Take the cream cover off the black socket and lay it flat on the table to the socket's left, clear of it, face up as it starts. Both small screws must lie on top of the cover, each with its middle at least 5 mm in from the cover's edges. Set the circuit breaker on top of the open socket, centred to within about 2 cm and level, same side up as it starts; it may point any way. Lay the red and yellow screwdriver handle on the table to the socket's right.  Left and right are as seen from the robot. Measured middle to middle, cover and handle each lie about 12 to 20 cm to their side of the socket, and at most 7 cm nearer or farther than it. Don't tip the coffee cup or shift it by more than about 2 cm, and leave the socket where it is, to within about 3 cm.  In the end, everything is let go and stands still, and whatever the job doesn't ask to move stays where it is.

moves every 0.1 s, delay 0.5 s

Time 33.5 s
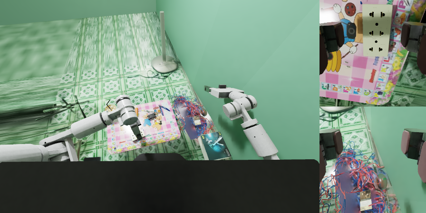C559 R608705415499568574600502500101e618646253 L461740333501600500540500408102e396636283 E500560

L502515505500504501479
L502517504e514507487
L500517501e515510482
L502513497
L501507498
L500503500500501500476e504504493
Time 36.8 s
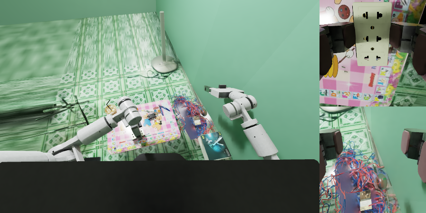C559 R608705415499568574600502500101e618646253 L461743331501600500535500406058e402641273 E500560

L454505472500504501500
L471514483
L487522492499501500500
L495518497
L498512499
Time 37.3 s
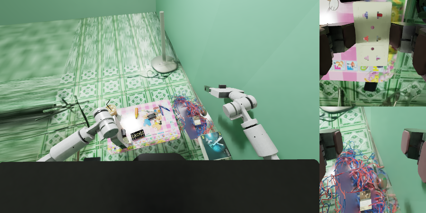C559 R607705415499568574600502500101e618646253 L435744316501600500526500403058e381645257 E500560

L500505500500500500518
L500501500500500500518
L499499500
hold
hold
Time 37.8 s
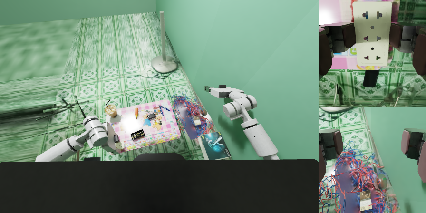C559 R607705415499568574600502500101e618646253 L425751310501600500523499403058e371644249 E500560

Le504502497
Le504502497
hold
hold
hold
L500489504
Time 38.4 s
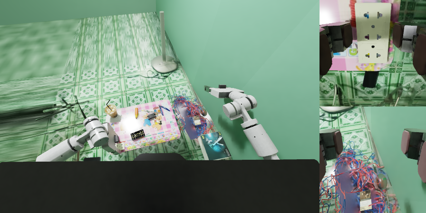C559 R607705415499568574600502500101e618646253 L424752310500600500523499403074e371644249 E500560

L501478508
L502478524503496496500
L503480539506492493500
L504488550509487490489
L505495559511484486489
L501497556512482484487
L498498551513480484488
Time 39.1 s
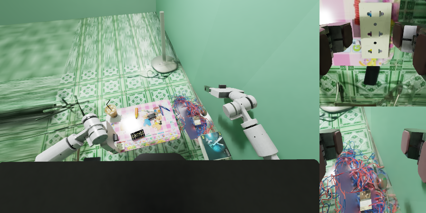C559 R607705415499568574600502500101e618646253 L424747312502600500523500403074e371644249 E500560

L497501531513479482500
L494502513513478481500
L491504495513478482491
L491504487514478482492
L495501483517480483500
